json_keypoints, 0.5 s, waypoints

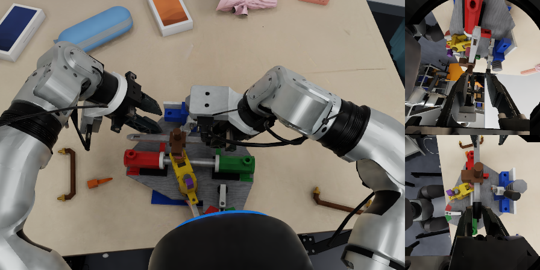R 295 -28 180, 7 49 -87, 99 -17 -1, 17. L 324 66 213, -6 -60 -80, 100 -2 -6, 32. Camera 37 23 696, 46 -5 -89, -11 -99 0
{"right": {"points": [286.3, -86.9, 283.7, 277.1, -24.7, 179.8, 313.4, -30.9, 179.5]}, "left": {"points": [331.8, 137.5, 309.1, 350.2, 65.5, 211.3, 298.5, 66.7, 214.5]}}

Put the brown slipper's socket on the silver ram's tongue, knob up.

{"right": {"points": [286.4, -86.8, 283.8, 285.4, -26.3, 179.7, 305.1, -29.6, 179.5]}, "left": {"points": [323.4, 122.0, 323.8, 336.2, 50.6, 224.8, 285.5, 59.3, 225.4]}}
